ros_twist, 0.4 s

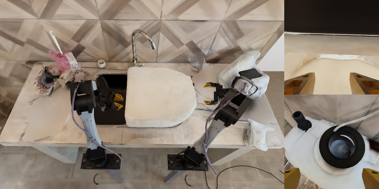R 377 -368 112, 36 68 -63, -87 1 -49, 75. L 339 147 56, -3 -93 -36, 100 -1 -4, 41. Camera -184 8 979, 54 1 -84, 1 -100 0

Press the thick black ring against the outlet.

finished: true
